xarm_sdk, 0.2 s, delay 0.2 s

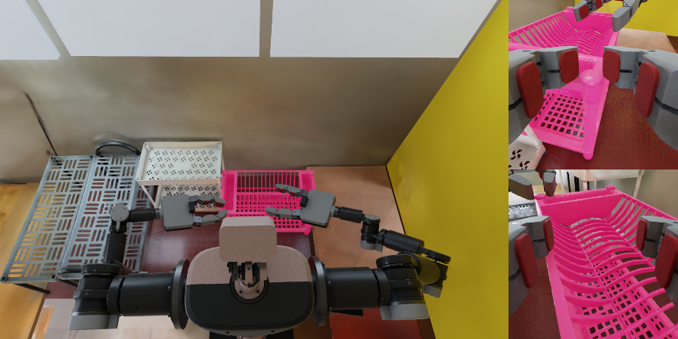R 449 -110 292, 40 86 -32, 90 -43 -2, 106. L 410 103 290, 21 -93 -31, -98 -22 0, 23. Camera -151 -4 1473, 54 -2 -84, -3 -100 0
right.set_servo_cartesian([449.3, -109.8, 291.5, -176.0, -71.2, 60.8])
right.set_gripper_position(848)
left.set_servo_cartesian([409.5, 102.7, 290.1, 179.5, -72.2, -76.8])
left.set_gripper_position(186)

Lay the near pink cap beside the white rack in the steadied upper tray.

right.set_servo_cartesian([449.2, -109.8, 291.6, -176.0, -71.2, 60.8])
right.set_gripper_position(850)
left.set_servo_cartesian([409.6, 102.9, 296.6, 178.0, -72.0, -75.3])
left.set_gripper_position(184)
